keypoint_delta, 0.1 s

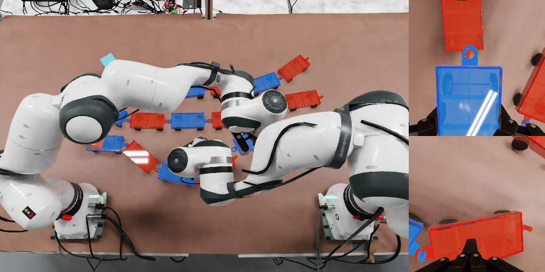R 20 981 217, 30 94 16, 85 -34 41, 0. L 173 924 312, -2 100 3, -44 -3 90, 72. Camera 1041, -1 94 34, 100 1 0

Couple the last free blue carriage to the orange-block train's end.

R499508500500500502500500502 L514534501520503459486497530
